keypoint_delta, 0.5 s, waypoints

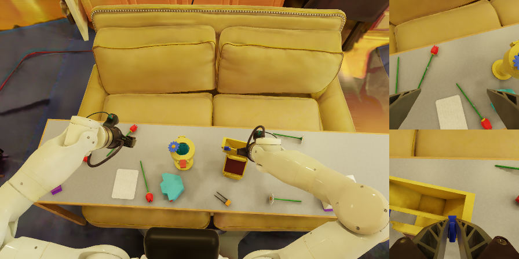R 227 1078 452, 2 91 42, 100 -1 -4, 7. L -279 952 456, 13 90 40, 95 0 -31, 85. Camera 1450, -1 89 46, 100 1 0

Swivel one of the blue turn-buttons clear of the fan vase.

R530500507450501472429501496 L500500500499501501499501500
